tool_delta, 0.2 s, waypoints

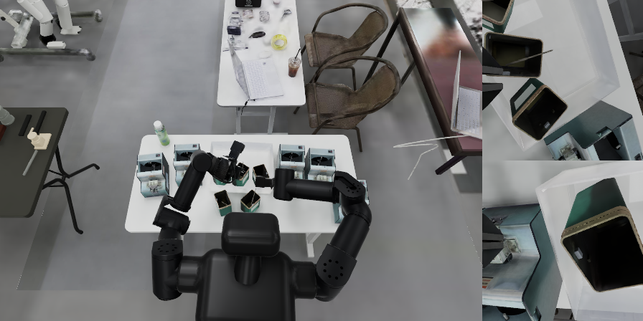R 209 1296 611, 20 80 57, 6 -59 81, 2. L -9 1234 613, 35 87 34, 85 -15 -50, 10. Camera 1426, -1 88 48, 100 1 0

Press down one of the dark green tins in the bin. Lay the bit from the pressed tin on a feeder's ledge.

R499497500501500500498 L502501499500501500502
